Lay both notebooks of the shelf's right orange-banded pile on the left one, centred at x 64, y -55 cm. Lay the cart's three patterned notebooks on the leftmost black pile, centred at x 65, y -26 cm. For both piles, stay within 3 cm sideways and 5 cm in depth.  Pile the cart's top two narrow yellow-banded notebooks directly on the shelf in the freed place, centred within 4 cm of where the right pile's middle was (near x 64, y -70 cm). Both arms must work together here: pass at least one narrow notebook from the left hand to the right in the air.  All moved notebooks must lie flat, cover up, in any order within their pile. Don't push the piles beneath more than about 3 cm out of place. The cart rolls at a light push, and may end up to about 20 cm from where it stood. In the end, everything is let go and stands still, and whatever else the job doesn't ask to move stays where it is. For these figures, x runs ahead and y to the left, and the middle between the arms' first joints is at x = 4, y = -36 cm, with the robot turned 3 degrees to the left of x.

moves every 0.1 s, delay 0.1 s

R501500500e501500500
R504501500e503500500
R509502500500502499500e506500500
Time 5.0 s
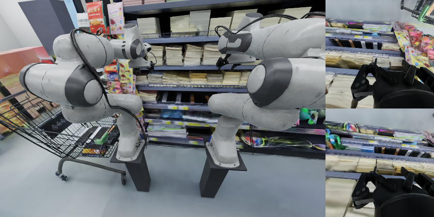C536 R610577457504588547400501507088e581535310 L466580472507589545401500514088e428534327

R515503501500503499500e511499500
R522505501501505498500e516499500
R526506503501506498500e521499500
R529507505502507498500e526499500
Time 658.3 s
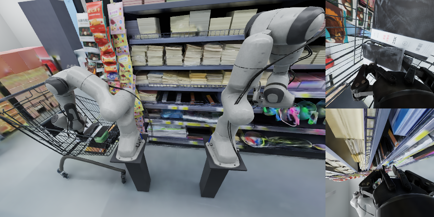C536 R627634449436535569523594474035e608510378 L301709453507589545505544411088e364559409

L501487512504501501500
L501489512504500501500
L501490512503500501500
L501490512503500501500
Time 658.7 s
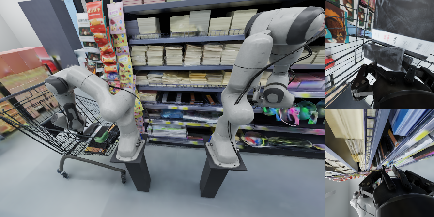C536 R627634449436535569523594474035e608510378 L302709454507589545504545411088e365558409

L500491511503500501500
L500492511503500501500
L500493510
L500493510
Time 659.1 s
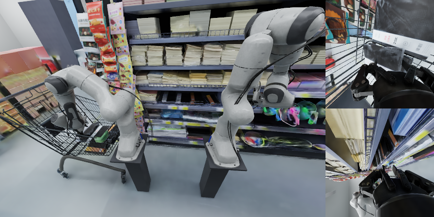C536 R627634449436535569523594474035e608510378 L302708454507589545504545411088e365557409

L500493509
L499493509
L499494509
L499494509
L499494509
L499494509
L499494509
L499494509
L499494509
L501496509
L503498509502498501500
L505500508501498501500
L506501507500497501500
L505503506499496501500
L507505505499496501500
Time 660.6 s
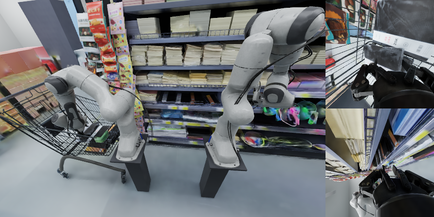C536 R627634449436535569523594474035e608510378 L302708454507589546505545411088e365557409

L508507505498496501500
L509509505498497500500
L509511505498497500500
L509513505498498500500
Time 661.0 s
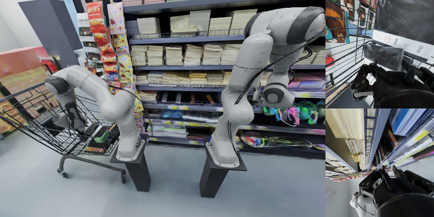C536 R627634449436535569523594474035e608510378 L303709454506589545506545411088e365558409

L508515505497497500500
L508516505497497500500
L507515505497497500500
L506514505498498500500
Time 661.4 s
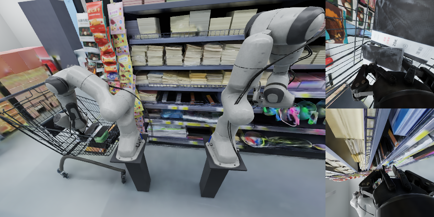C536 R627634449436535569523594474035e608510378 L304711454505590544506543410088e365558409

L505514506
L504514506
L504515506
L505517506
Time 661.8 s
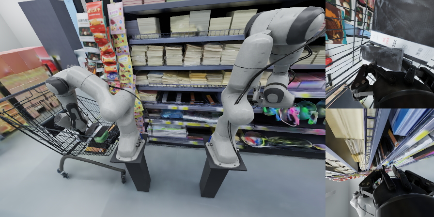C536 R627634449436535569523594474035e608510378 L304712454506590543506543410088e365559410

L504518506
L504519505
L503517505
L502515504
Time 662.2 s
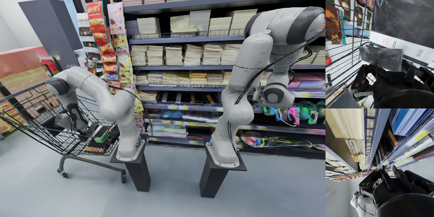C536 R627634449436535569523594474035e608510378 L305713454506590543507543410088e364560410

L502515504
L502514504
L502514504
L502514504
L501513504
L501512504
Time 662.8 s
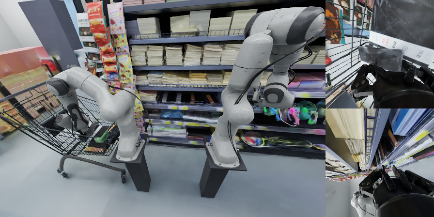C536 R627634449436535569523594474035e608510378 L305714454506590543508543410088e364560410

L500510504
L500508503
L500500500500500500500
hold
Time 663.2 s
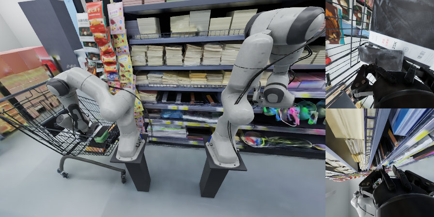C536 R627634449436535569523594474035e608510378 L305715455505590543508543410088e364561410

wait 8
L500500501
L500500502501500501500
L500500503
L500500503502499501500
L500500504503499501500
L500499505504500501500
L500499506505500500500
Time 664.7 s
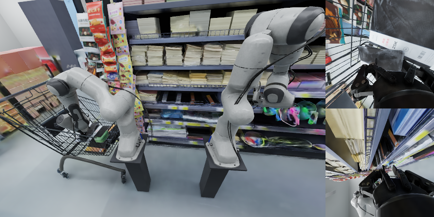C536 R627634449436535569523594474035e608510378 L305715455504590544508544410088e364561410

L500499506505500500500
L501499506504500500500
L501499506504500500500
L501499506503500500500
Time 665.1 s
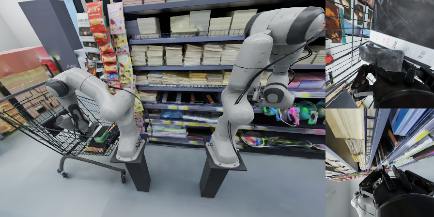C536 R627634449436535569523594474035e608510378 L305714455504589546508545411088e363561409

L501500506
L502500506
L502500506
L502500506
L502500506
L502500506
L502500506
L502500506
L502500506
L502500506
L501497507503501499500
L500494507503502499500
L500491508503502499500
L500489508504502500500
L499485508504502499500
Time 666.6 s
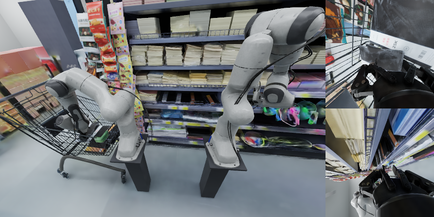C536 R627634449436535569523594474035e608510378 L305714455504589546508546411088e363561408

L499482509504502499500
L499479509504502499500
L499476510505502499500
L498473510505502499500
L498470511505502499500
L498468511505502499500
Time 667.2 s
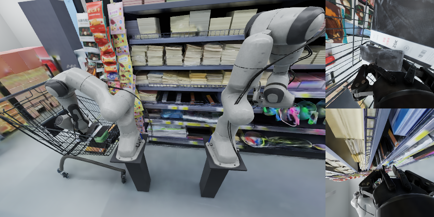C536 R627634449436535569523594474035e608510378 L304713455504588547508547412088e363561408

L498468510505502499500
L499467510504502499500
L500467509504502499500
L500468508504502498500
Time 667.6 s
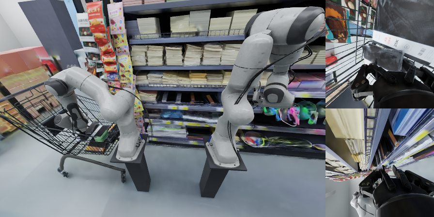C536 R627634449436535569523594474035e608510378 L303709457504587549506549413088e364559408

L501468508503502498500
L502469508503502498500
L502469507503501498500
L502469507503501498500
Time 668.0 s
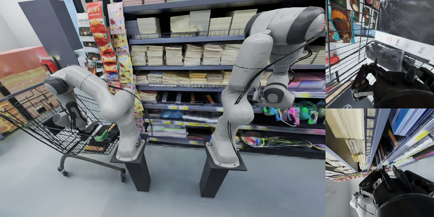C536 R627634449436535569523594474035e608510378 L302706459504586550505550414088e365556408

L502470507502501497500
L503470508502501497500
L503470508502501497500
L503471508502501497500
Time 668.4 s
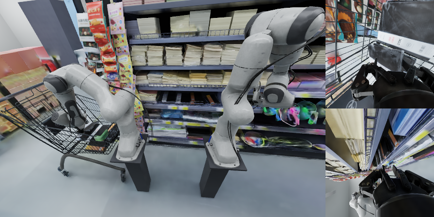C536 R627634449436535569523594474035e608510378 L301702460504586552504551414088e366554407

L504472508502501497500
L505476506
L506481503
L507485501500500497500
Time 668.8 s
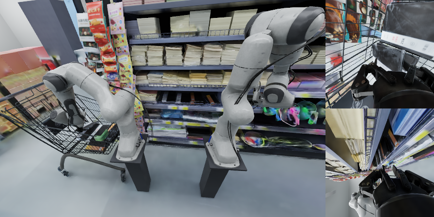C536 R627634449436535569523594474035e608510378 L300698463504585553503553415088e367552407

L507487498499500497500
L507488497499499497500
L507489497499499497500
L507492496
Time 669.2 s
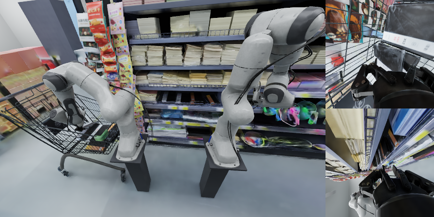C536 R627634449436535569523594474035e608510378 L301695464505584553504553415088e368551407

L506496495
L503500494
L501501494
L498502495
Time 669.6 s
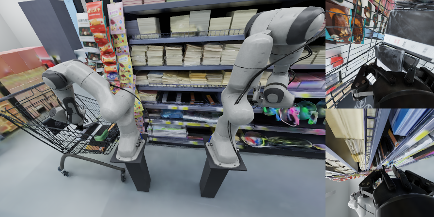C536 R627634449436535569523594474035e608510378 L303694464507584553505553415087e369549407

L497502496
L496501496
L496501497
L497501498
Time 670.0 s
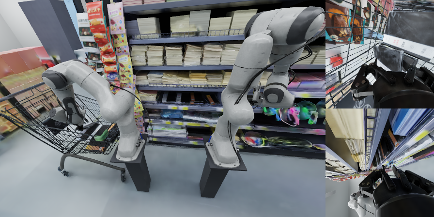C536 R627634449436535569523594474035e608510378 L303694462507585553506552415087e369549407

L497501500
L497501501
L498501501
L498501501
L497501501
L498501501
L498501501
L498501501
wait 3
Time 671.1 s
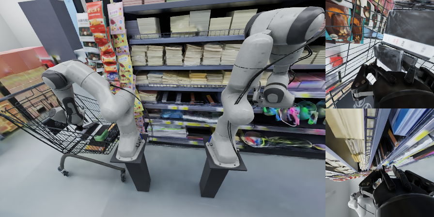C536 R627634449436535569523594474035e608510378 L302694462506585553506552415087e369549407

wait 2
L498497504501498500500
L497493507502496501500
L496490510503496501500
L497486512505496500500
L499484512505497500500
L500482512506498499500
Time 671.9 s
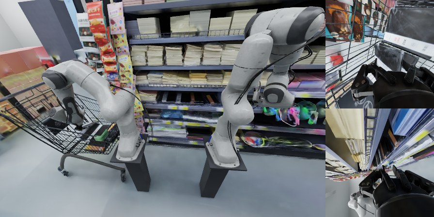C536 R627634449436535569523594474035e608510378 L300693463504585553507553415087e369549407

L501482511506499499495
L501481511506499499495
L502480511506499499491
L502480512506499498495
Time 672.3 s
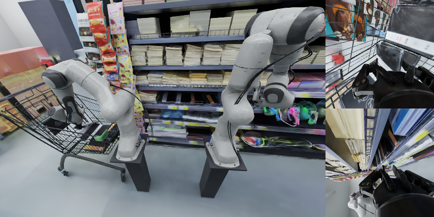C536 R627634449436535569523594474035e608510378 L299690465503584554506554416079e369548407

L503482511506499498491
L504483510506499498495
L504485510505499497491
L505486510505499497495
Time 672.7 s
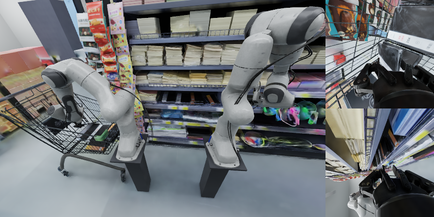C536 R627634449436535569523594474035e608510378 L298688466503583555505555417069e370547407

L505486510505499497489
L505487510504499497494
L505487510504499497490
L505487511504499497495
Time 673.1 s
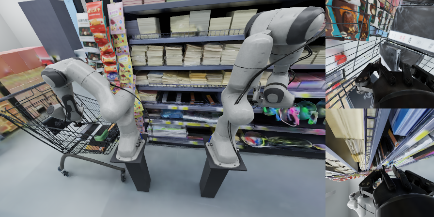C536 R627634449436535569523594474035e608510378 L298687467503583556505556417059e370546407

L505488511504500497491
L505489511504500497494
L504490511503500497491
L505490511503499497500
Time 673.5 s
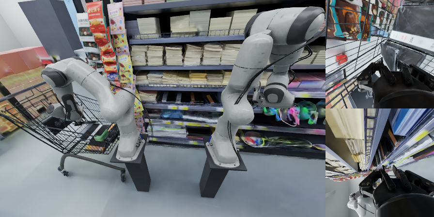C536 R627634449436535569523594474035e608510378 L298685468503582557504556418048e370546407

L505490512503499497493
L505491512503500497500
L505491512502500497491
L505492512502500496500
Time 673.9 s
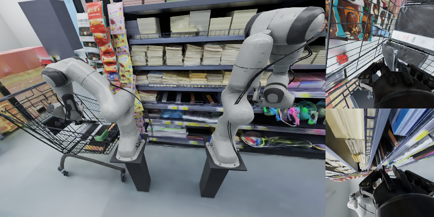C536 R627634449436535569523594474035e608510378 L298685470503582557504557418040e371546407

L505492509502500496484
L505493506502500497488
L505494504502500497467
L506494503501500497476
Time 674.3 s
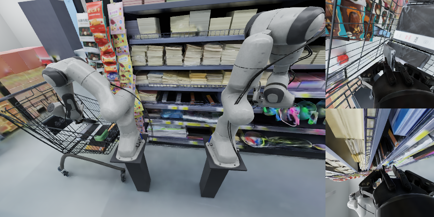C536 R627634449436535569523594474035e608510378 L298684472503582558504557418024e371546408

L506494503501500497476
L506495503501500497485
L506496502501500497486
L506496502501500497486
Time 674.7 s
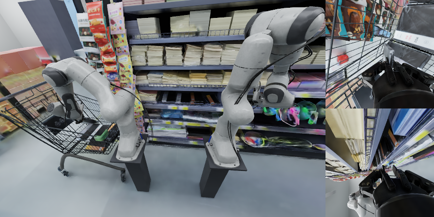C536 R627634449436535569523594474035e608510378 L298683472504582558505558418014e371546408

L505496501
L504496500
L502497500
L501497499
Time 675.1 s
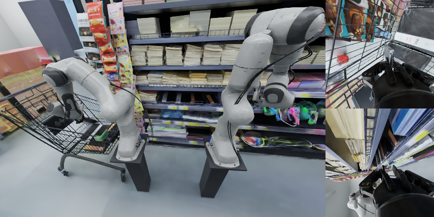C536 R627634449436535569523594474035e608510378 L299683473506581558506558419014e371546408

L501497499
L500498499
L500498499
hold
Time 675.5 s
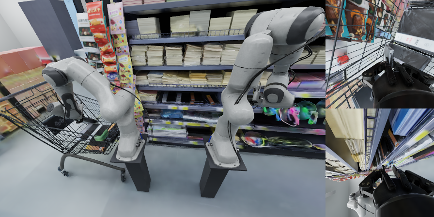C536 R627634449436535569523594474035e608510378 L299682473506581559506558419014e371545407

hold
hold
hold
hold
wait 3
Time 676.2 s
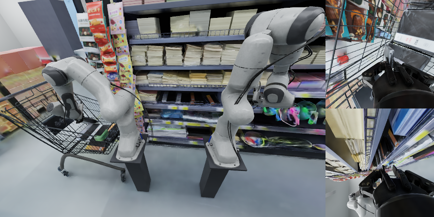C536 R627634449436535569523594474035e608510378 L299682472506581558506558419014e372544407

L499486491
L499471481
L502453480
L505440483500502500490
L510429490497505502490
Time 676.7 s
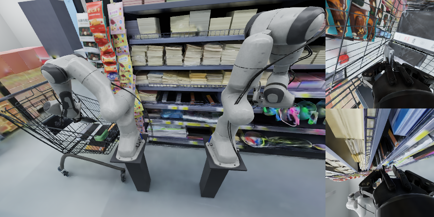C536 R627634449436535569523594474035e608510378 L298673468505581558506558419014e376539406

L513425494494509503490
L516423497490512504490
L517423499488514505490
L518423499487513505490
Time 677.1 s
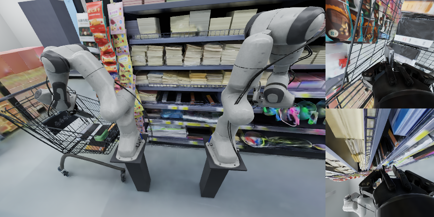C536 R627634449436535569523594474035e608510378 L300650467508586551494552414014e388527404

L518424498487511505490
L520426494488507504490
L522427491490503503490
L525429487491501502490
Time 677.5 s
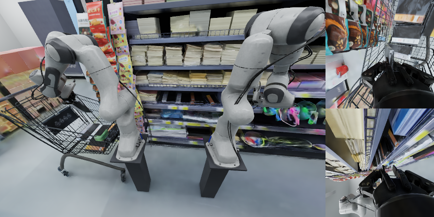C536 R627634449436535569523594474035e608510378 L305627467508592539484540410014e402517402

L527431484492499502490
L532434482492499502490
L535436481492499502490
L539449484493499502490
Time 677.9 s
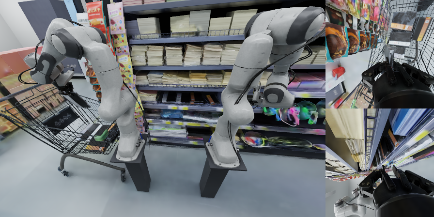C536 R627634449436535569523594474035e608510378 L314606462507595532484532407014e416511396

L540461487493499503490
L541471489493500503490
L543482494492501503490
L545488498492502503490
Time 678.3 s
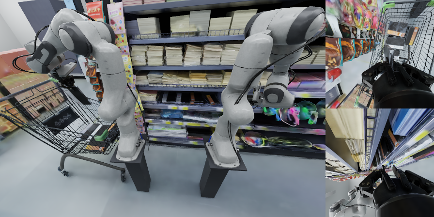C536 R627634449436535569523594474035e608510378 L329595457506597524485524404014e431508389

L546491502492502503490
L533494503494502503490
L533494505495502503490
L534494506494503504490
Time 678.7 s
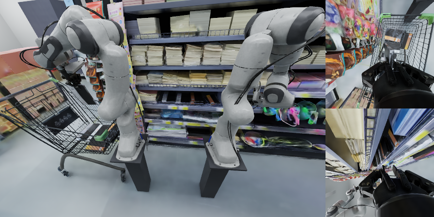C536 R627634449436535569523594474035e608510378 L340594457506598518483519403014e439508386

L539494507493503504490
L530493507495503504490
L532493508495503504490
L533493507495503504490
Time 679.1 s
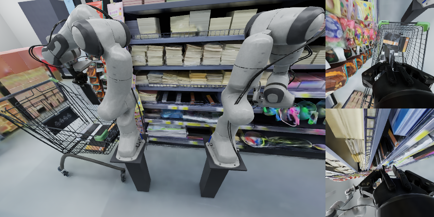C536 R627634449436535569523594474035e608510378 L352594458505599513481513403014e447508382

L539493508494503504490
L530493508496503504490
L532493508496503504490
L534493508497503504490
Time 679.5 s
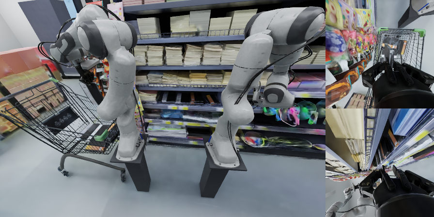C536 R627634449436535569523594474035e608510378 L363593459504600508478509403014e453510379

L539494508496503503490
L543494508497503504490
L544493508498502504490
L545493508499502504490
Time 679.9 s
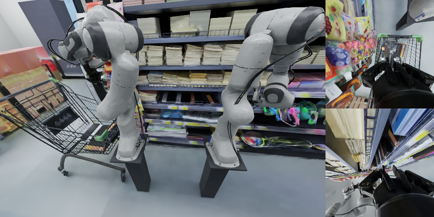C536 R627634449436535569523594474035e608510378 L376593460504600503476504403014e460512374

L533493507500502503490
L534494508
L537494508
L544495510
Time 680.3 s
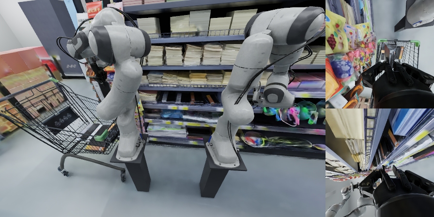C536 R627634449436535569523594474035e608510378 L387593459502600502476502403014e466515368

L535494510
L537494509502500502490
L539494509
L545495509503500501490
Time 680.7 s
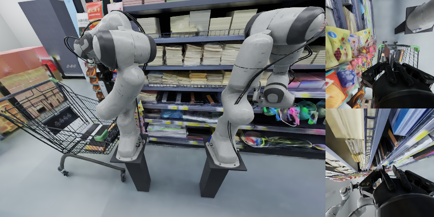C536 R627634449436535569523594474035e608510378 L399593459502600501476502403014e471519363

L534495509503500501490
L536495509503500501490
L538495508503500501490
L545495509503500501490
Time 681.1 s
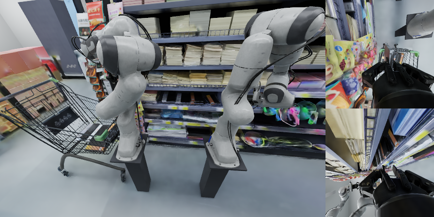C536 R627634449436535569523594474035e608510378 L412594458503600502477502403014e475524356

L537495509503500501490
L539495509503500502490
L541495508504499501490
L547496508504499501490
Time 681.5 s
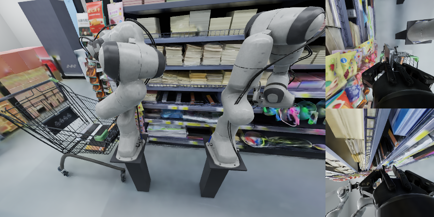C536 R627634449436535569523594474035e608510378 L422594458502600502479503402014e477528351

L535495508503500501490
L537495508503500502490
L539495508503499501490
L547496509504499501490
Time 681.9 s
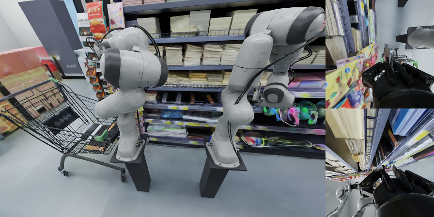C536 R627634449436535569523594474035e608510378 L433595457502600503480504402014e479533345

L539496508503500501490
L540496507504500501490
L543497507504499501490
L548497507504499501490
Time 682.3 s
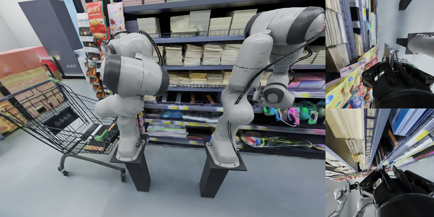C536 R627634449436535569523594474035e608510378 L446596457502600505483505402014e479538339

L539497507503499501490
L541497506504499501490
L544497506504498501490
L550498506505498500490
